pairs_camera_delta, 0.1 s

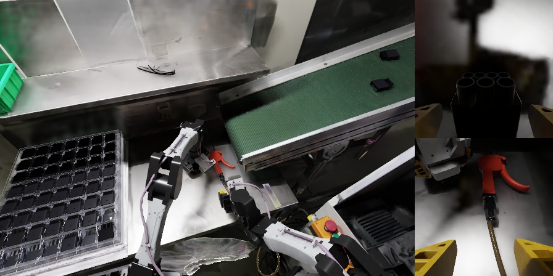R 87 207 801, -24 -30 92, 96 -23 18, 47. L -55 124 965, 0 64 77, -71 54 -45, 72. Camera 841, 0 -65 -76

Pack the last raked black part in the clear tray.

R: position x=+0 y=+0 z=+0 rotation rx=+0.0 ry=+0.1 rz=+0.0 grip=+1 | L: position x=+0 y=+2 z=-4 rotation rx=-0.1 ry=+0.2 rz=-0.4 grip=+1
